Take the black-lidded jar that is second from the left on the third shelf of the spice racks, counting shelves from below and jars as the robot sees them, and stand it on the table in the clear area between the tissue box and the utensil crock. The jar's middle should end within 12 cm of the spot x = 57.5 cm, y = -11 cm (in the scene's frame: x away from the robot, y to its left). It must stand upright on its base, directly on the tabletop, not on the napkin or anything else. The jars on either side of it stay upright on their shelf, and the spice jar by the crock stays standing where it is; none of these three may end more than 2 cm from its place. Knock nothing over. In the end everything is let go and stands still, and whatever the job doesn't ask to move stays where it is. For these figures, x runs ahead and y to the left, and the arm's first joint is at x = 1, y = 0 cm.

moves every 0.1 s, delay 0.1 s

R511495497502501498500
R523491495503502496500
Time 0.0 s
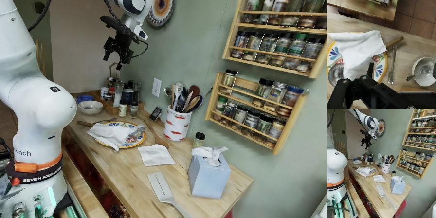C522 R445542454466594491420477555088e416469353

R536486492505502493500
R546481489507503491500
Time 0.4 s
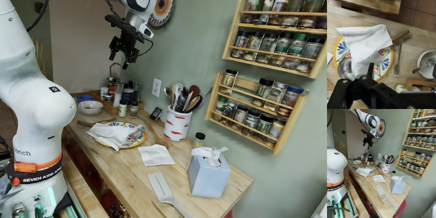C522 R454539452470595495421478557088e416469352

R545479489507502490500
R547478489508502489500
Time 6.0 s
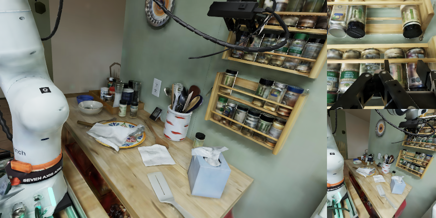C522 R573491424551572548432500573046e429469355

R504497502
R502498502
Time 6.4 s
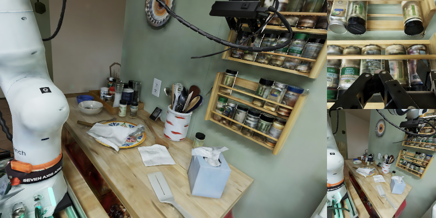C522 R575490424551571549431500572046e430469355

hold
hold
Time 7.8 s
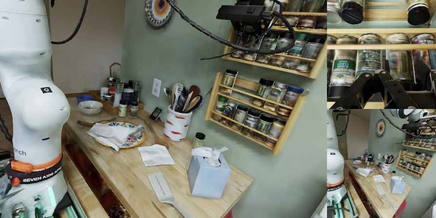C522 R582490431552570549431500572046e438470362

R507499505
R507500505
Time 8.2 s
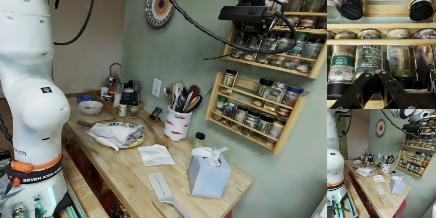C522 R584489433552570549431500573046e440470364

R502501502
hold
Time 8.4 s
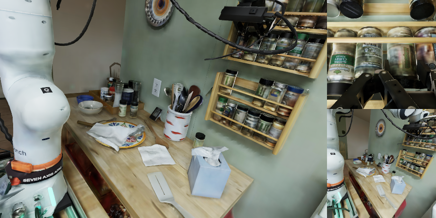C522 R585489434552570549431500573046e441470365

hold
R499501499499500501460
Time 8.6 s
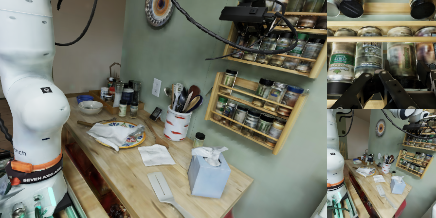C522 R586489434552570549431501573046e441470366

R499501499499500501460
R499501499499500501460
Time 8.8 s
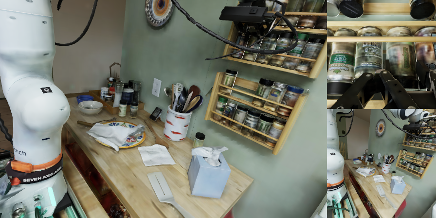C522 R585489434552570549431501573044e441470366

R500501499499500501460
R500501499499500501460
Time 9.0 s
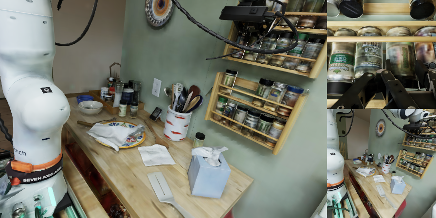C522 R585489434552570549431500573041e441470366

R500501499500500500460
hold
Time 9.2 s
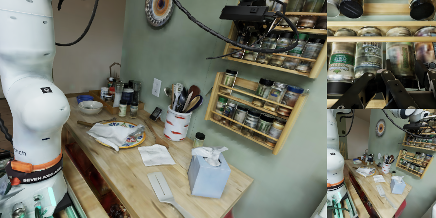C522 R585489434551571549431500572041e441470366

hold
hold
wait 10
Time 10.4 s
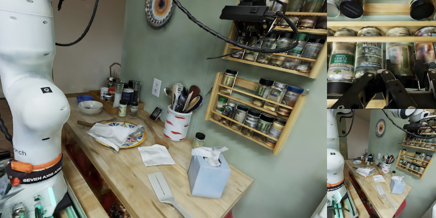C522 R585489434551571549431500572041e441470366

hold
hold
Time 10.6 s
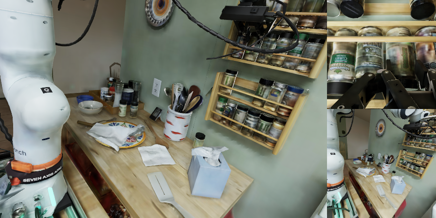C522 R586489434552570549431500573040e441470366

R497500499
R496498498
R495498496
R493498495
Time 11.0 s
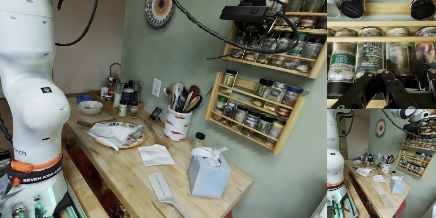C522 R586489434552570549431500573040e441470366

R493500495
R493501495499500500462
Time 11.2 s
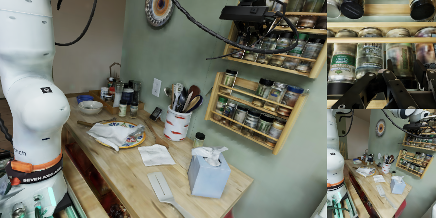C522 R585489433552570549431500573033e441470365

R495500497499500500472
R496497498499500499481
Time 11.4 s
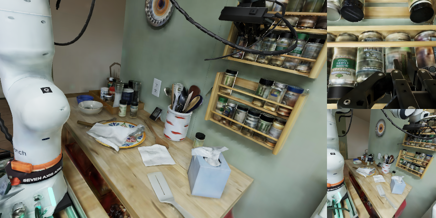C522 R585490433551571549431500573018e440470365

R497495499499500499491
R497494499
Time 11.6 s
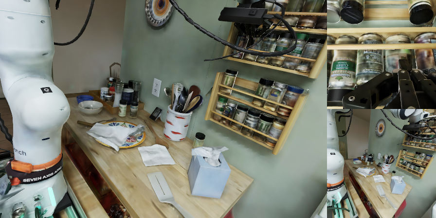C522 R584491433551571549431499573001e440470364

R497493499
R497494499
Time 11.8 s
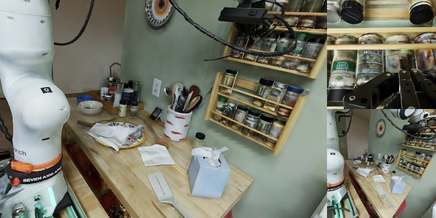C522 R584491432551571549431499573000e440470364

R497495500
R498498501
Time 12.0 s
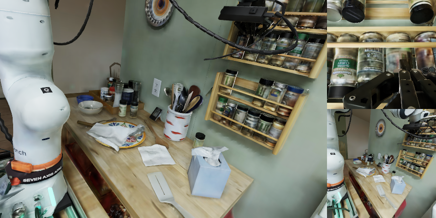C522 R584490432551571549431500572000e440470364

hold
hold
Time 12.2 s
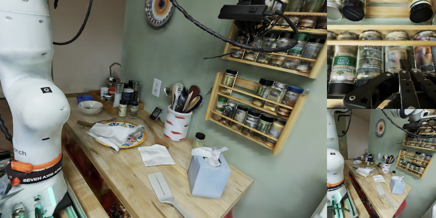C522 R584489432552571548431501572000e439470364

hold
hold
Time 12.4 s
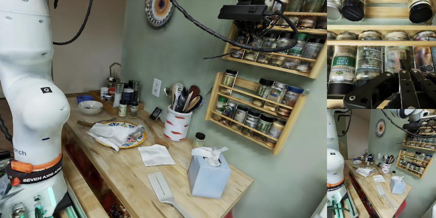C522 R583489432552571548431501572000e439470364

hold
hold
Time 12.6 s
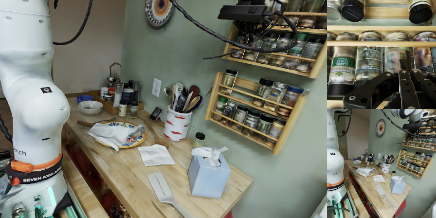C522 R583490432551571548431501572000e439470364

hold
R501500500500500500540
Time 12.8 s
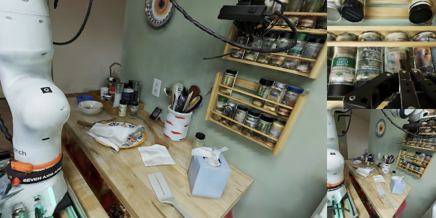C522 R583490432551571548431501572000e439470364

R501500500500500500540
R501500500500500500540
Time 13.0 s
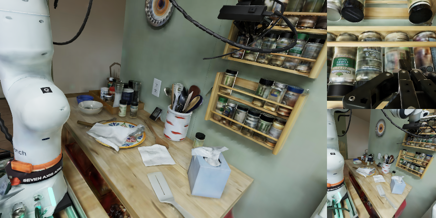C522 R583490432551571548431501572006e439470364

R501500500500500500535
R501500500500500500526
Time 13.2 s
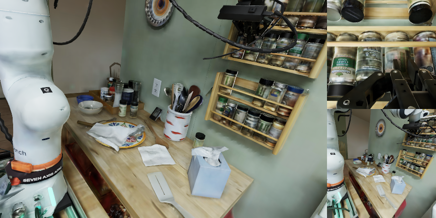C522 R583490432551571548431501572025e439470364

R501500500500500500517
R501500500500500500508
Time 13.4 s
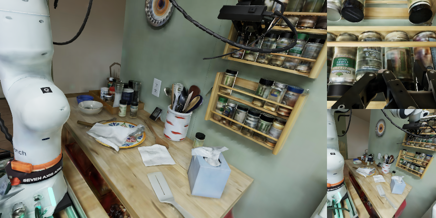C522 R583490432551571548431501572042e439470364

hold
hold
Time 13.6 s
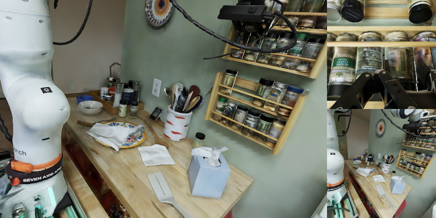C522 R583490432551571548431501573046e439470364

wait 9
R503499502
R506499503
R507499504
R508498506
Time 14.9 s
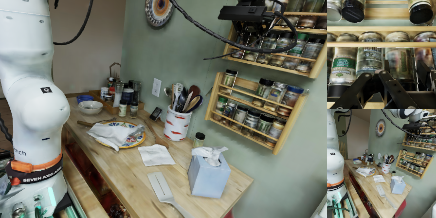C522 R584490432552571548431501573046e440470364

R509498508
R507497507
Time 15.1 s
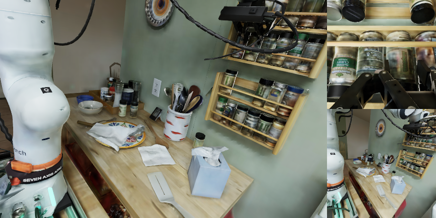C522 R585490433552571548431501573046e440470365

R505497505
R503497504
